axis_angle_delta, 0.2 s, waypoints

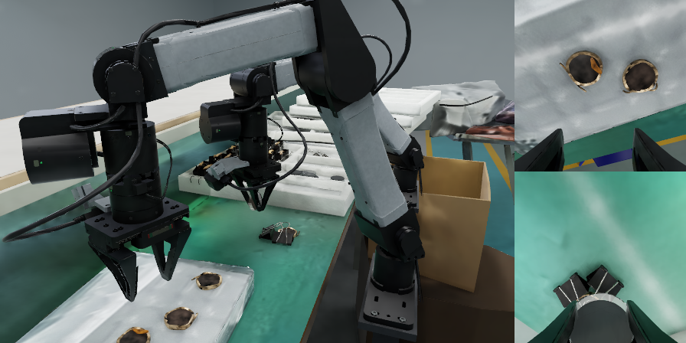R 280 130 90, -2 -2 -100, 82 -57 0, 34. L 281 493 131, -1 0 -100, -33 -94 1, 51. Camera 1 836 411, 34 -88 -32, -93 -36 -1

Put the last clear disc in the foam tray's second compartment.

right position: 0.0 0.1 0.8; rotation: 0.63 -0.76 -0.17 1.2; gripper: 2.8
left position: 0.0 0.0 0.0; rotation: 0.82 -0.48 0.31 0.2; gripper: 5.0
